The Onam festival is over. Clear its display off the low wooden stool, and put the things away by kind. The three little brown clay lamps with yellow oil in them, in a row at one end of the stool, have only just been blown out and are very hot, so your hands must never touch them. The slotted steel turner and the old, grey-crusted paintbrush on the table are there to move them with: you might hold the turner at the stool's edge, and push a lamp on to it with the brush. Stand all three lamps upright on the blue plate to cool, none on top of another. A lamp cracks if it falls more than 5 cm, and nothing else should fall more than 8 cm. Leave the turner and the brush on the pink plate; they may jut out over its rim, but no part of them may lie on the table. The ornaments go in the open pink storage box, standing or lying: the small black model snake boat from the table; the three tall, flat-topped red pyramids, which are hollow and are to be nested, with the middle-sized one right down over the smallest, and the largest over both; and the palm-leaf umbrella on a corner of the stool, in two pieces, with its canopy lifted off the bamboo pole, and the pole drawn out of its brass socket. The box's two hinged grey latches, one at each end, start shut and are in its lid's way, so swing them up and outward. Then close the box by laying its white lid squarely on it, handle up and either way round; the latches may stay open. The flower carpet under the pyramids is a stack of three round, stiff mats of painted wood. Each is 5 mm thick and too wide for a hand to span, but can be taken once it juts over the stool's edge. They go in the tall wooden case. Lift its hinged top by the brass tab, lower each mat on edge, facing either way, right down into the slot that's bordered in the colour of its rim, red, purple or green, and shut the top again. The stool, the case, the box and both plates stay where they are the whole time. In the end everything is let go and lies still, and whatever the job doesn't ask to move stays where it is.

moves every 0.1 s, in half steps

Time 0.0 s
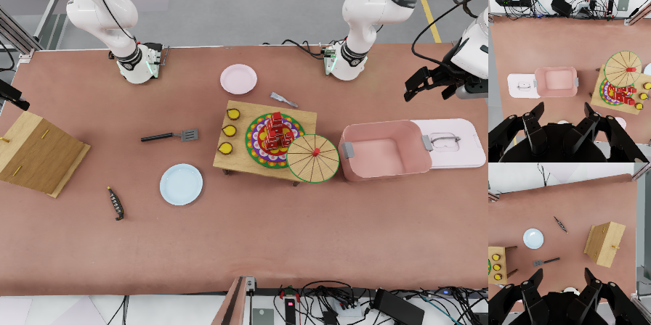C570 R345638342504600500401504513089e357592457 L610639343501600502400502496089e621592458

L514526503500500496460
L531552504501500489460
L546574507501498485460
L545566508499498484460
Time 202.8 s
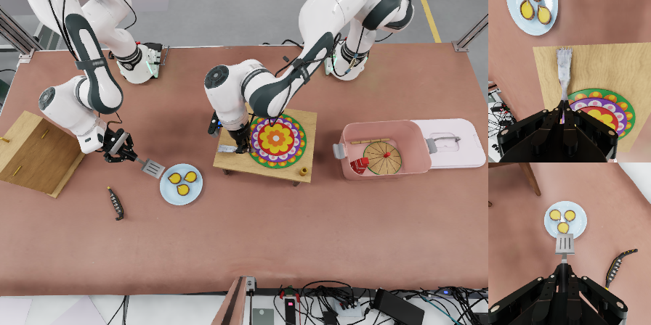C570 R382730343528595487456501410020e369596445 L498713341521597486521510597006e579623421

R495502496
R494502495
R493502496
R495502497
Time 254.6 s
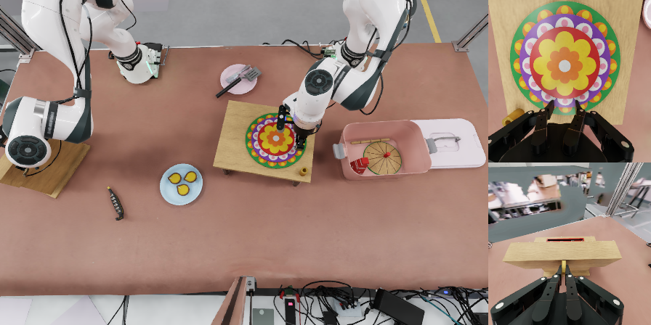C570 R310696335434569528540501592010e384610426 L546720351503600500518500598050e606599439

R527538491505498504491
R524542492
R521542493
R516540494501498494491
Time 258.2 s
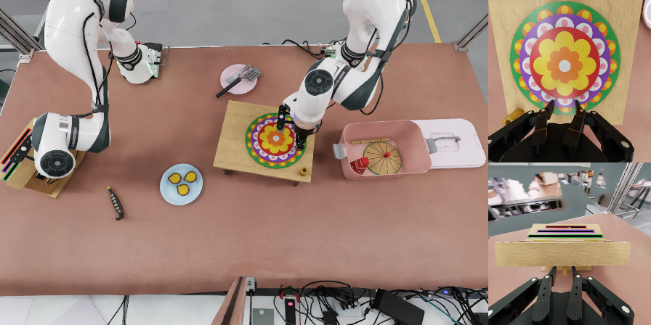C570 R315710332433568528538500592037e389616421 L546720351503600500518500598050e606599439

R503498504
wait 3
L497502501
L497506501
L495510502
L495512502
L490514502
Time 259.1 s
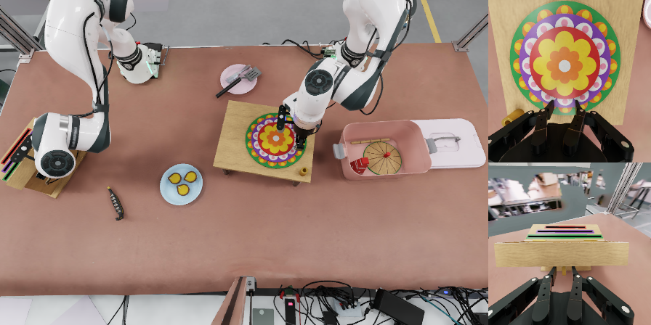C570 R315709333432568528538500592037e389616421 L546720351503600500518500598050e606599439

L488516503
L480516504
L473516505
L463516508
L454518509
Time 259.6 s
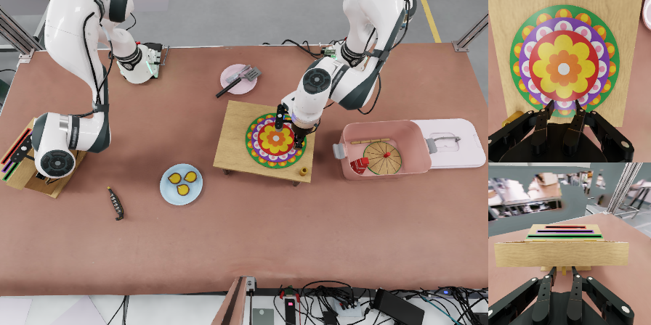C570 R315709333433568528538500592037e389616421 L544720352503600499519500598050e605599439

L447520508
L442522505
L438524503
L437524502
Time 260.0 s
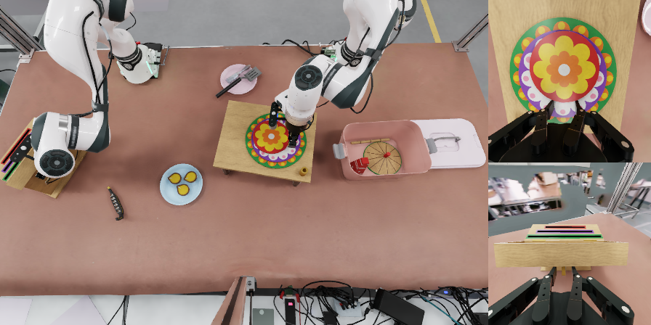C570 R315709333433568528539500592037e389616421 L539720354503600499519501598050e604599439

L437528502
L436526504
L437530505
L440530504
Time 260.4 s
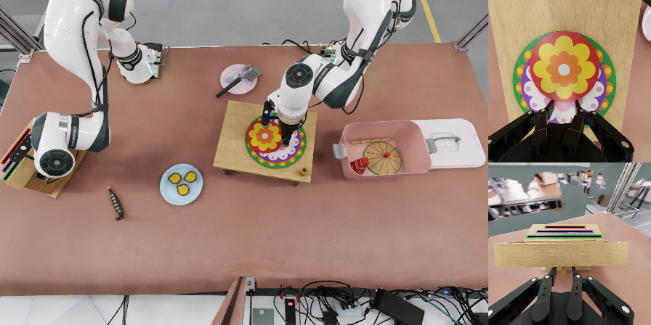C570 R315709333433568528539500592037e389616421 L533720355502600498519502598050e602600438

L446534505
L454536504e473526464
L449538504
L451540505505498498500
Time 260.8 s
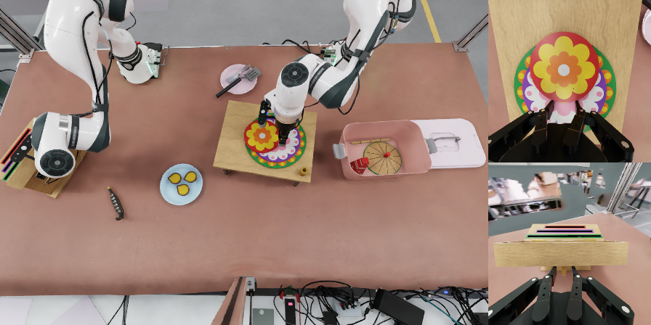C570 R315709333433568528539500592037e389616421 L530720355502600497519502598050e601601437

L450542507505498498500e469528463
L446542507505498498500
L450542507507498499500
L459542507507498499500
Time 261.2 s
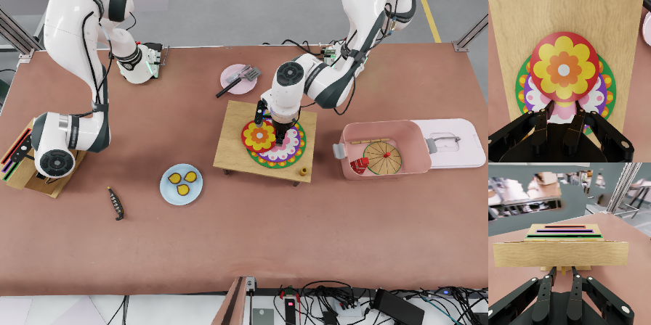C570 R315710333433569528539500592037e389616421 L528720355503600497519503598050e600601437

L465542508507498499500e475526465
L466542506507498499500
L466540506507498499500
L500500500500500500500
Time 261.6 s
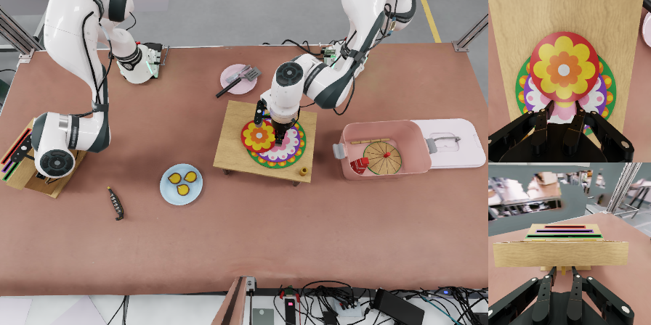C570 R315710333433569528539500592037e389616421 L527720355503600497519503598050e600601437

hold
hold
hold
hold
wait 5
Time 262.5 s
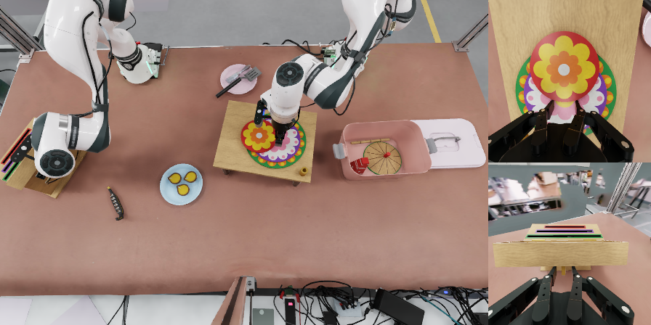C570 R315710333433569528539500592037e389616421 L527720355503600497520503598050e600601437

hold
L524486496
L551470491
L556468490503500499500
L574472489
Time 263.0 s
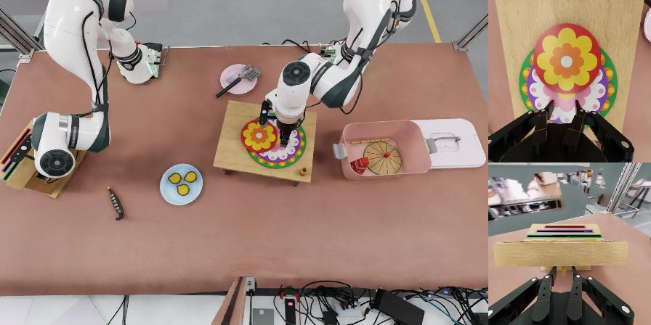C570 R315710333433569528539500592037e389616421 L533717353503600496518504598050e602600438

L583482494507500499500
L586492497507500499500
L565496503508500502500
L556498505508500502500
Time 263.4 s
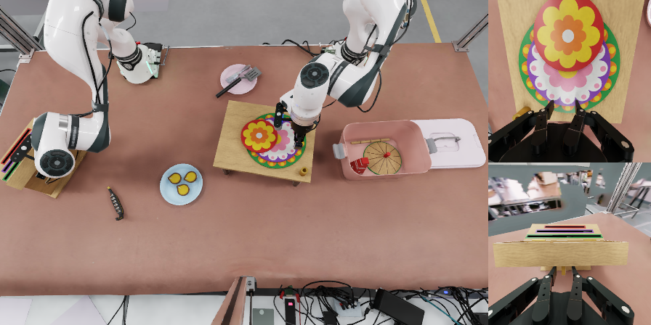C570 R315710333433569528539500592037e389616421 L545716350505600496518503598050e606598440

L542500505507502504500
L538502505509502504500
L531502504508500506500
L520500505508500506500
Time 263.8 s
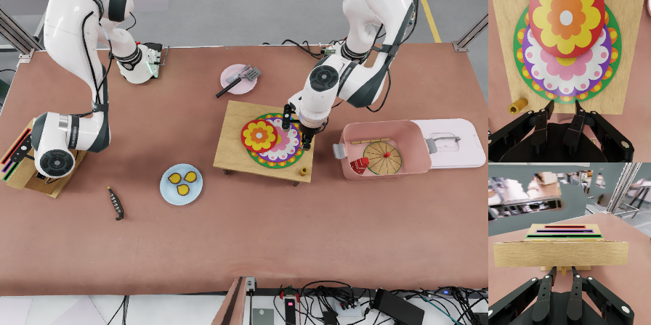C570 R315710333433569528539500592037e389616421 L552717349506600497518502598050e608598441

L505504507505500507500
L496508509505500507500
L490512511505502507500
L489512508505500507500
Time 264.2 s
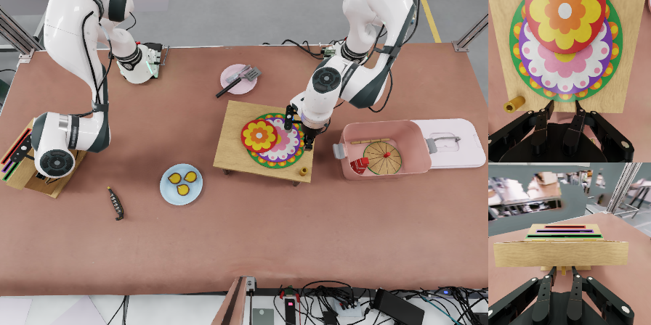C570 R315709333433569528539500592037e389616421 L553718350506600498518501598050e608598441

L488514505505500507500
L487516505505500507500
L488518503505500507500
L488516503505500507500
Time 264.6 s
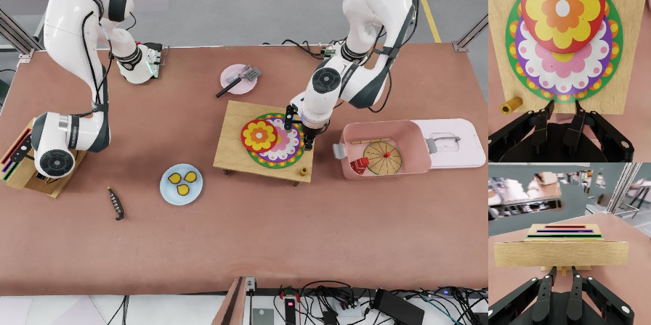C570 R315709333433569528539500592037e389616421 L553720351506600498518501598050e608598441

L487512500505500507500
L487510498505500507500
L486508497505500507500
L486508497505500507500
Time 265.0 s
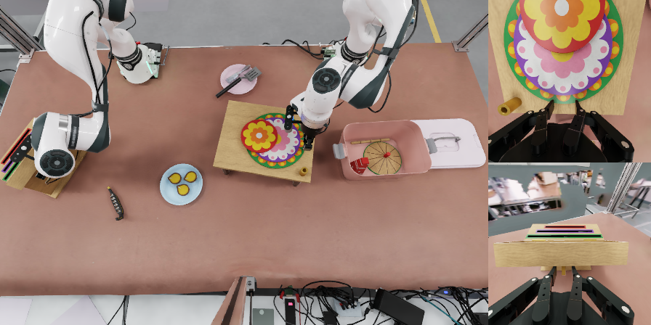C570 R315709333433569528539500592037e389616421 L553720351506600498518501598050e608598441

L487508498505500507500
L488508497505500504500
L490506497
L490504497
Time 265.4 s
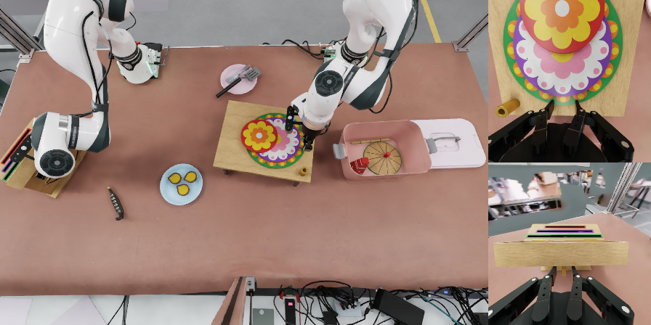C570 R315709333433569528539500592037e389616421 L553721351504600499518500598050e608598441

L488500497
L492500498
L496498498
hold
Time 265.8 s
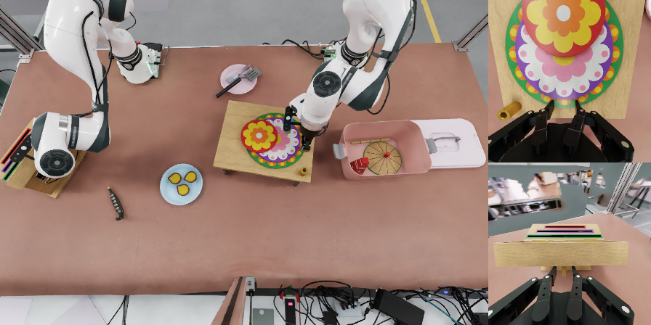C570 R315709333433569528539500592037e389616421 L551721350503600499518500598050e607598440

hold
L504498502
L504498502
L504498502
L504498502
hold
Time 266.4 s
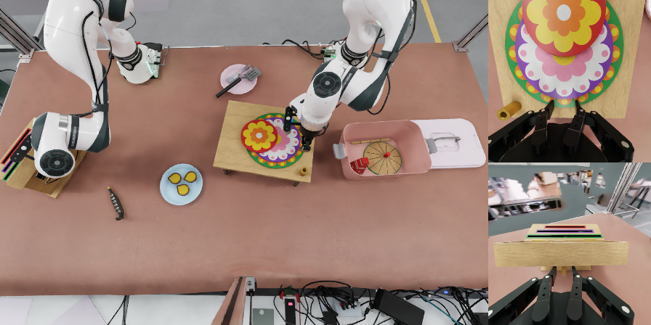C570 R315709333433569528539500592037e389616421 L551721350503600500518500598050e607598440

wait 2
L499502502
L497506501
L497512501
L495518502
L493520501
L490524502
L485524504
L478524505
L468524507
L460524509
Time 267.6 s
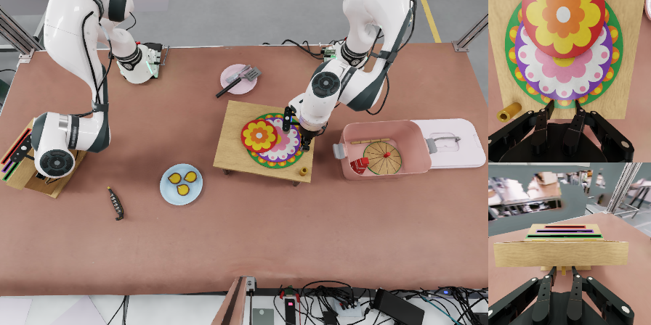C570 R315709333433569528539500592037e389616421 L550721351503600500519500598050e607598439

L453524510
L450528511
L447530512
L447534512
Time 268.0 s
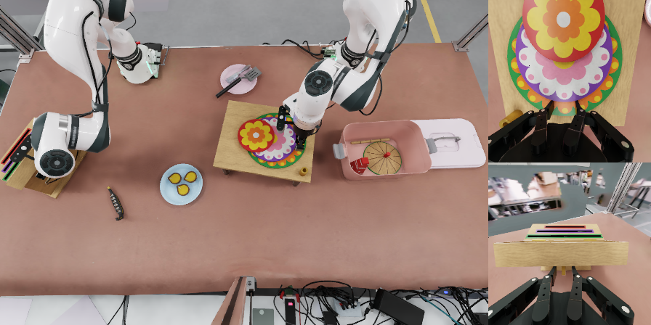C570 R315709333433569528539500592037e389616421 L545721351503600499519500598050e605599439

L445536513
L444540515
L442536514
L441538516
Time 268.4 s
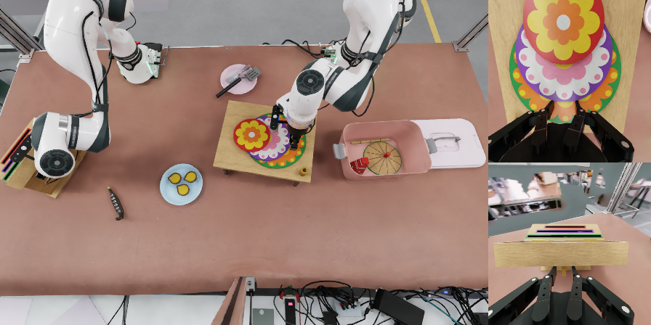C570 R315709333433569528539500592037e389616421 L540721352503600499519500598050e604600438

L441542516e475520470
L438542517
L444546515
L458550513e476520471
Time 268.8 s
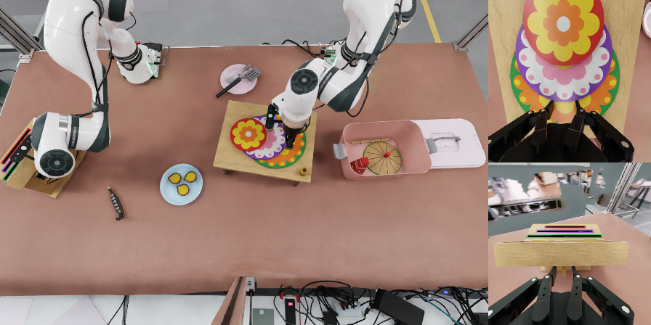C570 R315709333433569528539500592037e389616421 L537721353503600500519500598050e602601437

L454546513
L446550514e473522469
L441552516
L446552514
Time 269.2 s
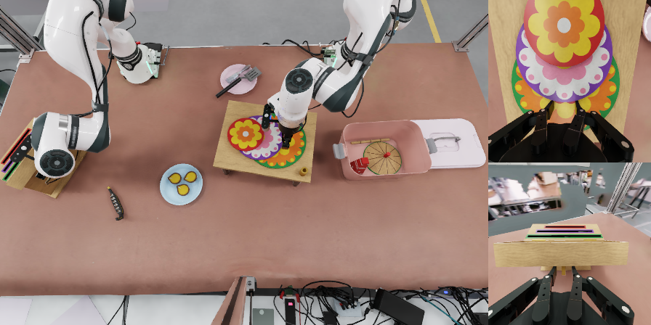C570 R315709333433569528539500592037e389616421 L533721353503600500518500598050e601601436

L461554512e477522469
L468554511
L473558509
L478556509
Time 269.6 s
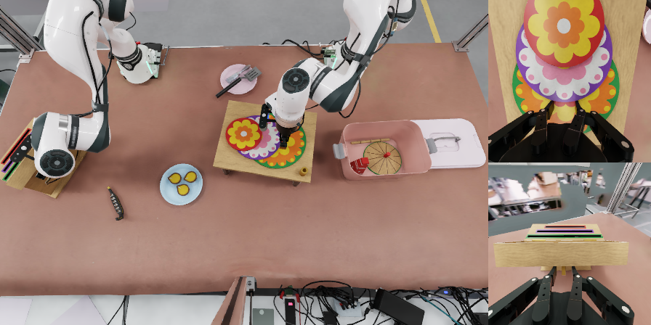C570 R315709333433569528539500592037e389616421 L531721354503600500518500598050e600602436

L478550509
L500500500
hold
hold
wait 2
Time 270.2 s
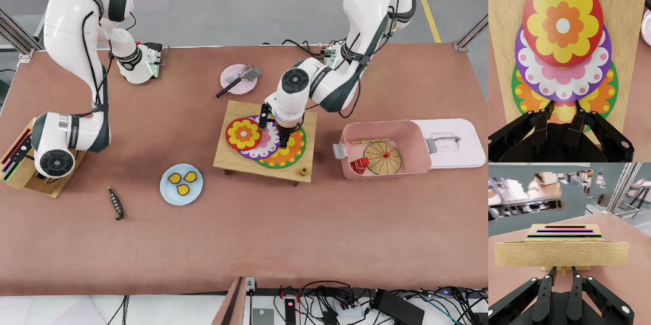C570 R315709333433569528539500592037e389616421 L531721354503600500518499598050e600602436

hold
hold
hold
hold
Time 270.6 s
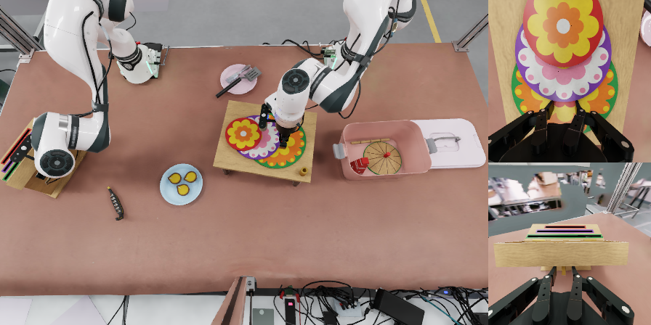C570 R315709333433569528539500592037e389616421 L531721354503600501518499598050e601602435

hold
hold
hold
hold
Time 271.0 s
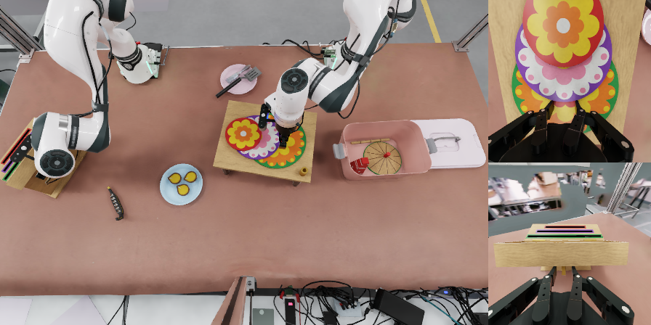C570 R315709333433569528539500592037e389616421 L531721354503600500518499598050e601602435

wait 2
L525478494
L546456491499500502500
L575456488
L595460488
